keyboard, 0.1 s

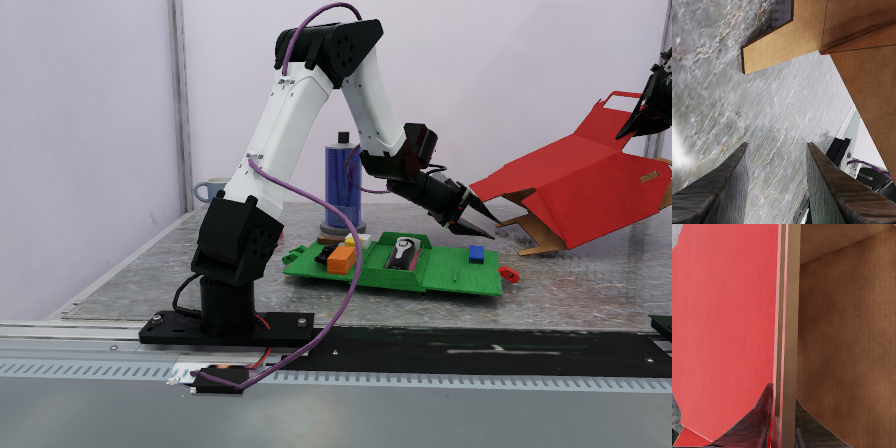R 526 81 935, -27 48 84, 85 52 -3, 2. L 279 246 879, 89 45 11, 46 -89 -3, 25. Camera 300, 0 26 96, 100 0 0

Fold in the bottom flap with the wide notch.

R> d4 f4 j2 x2
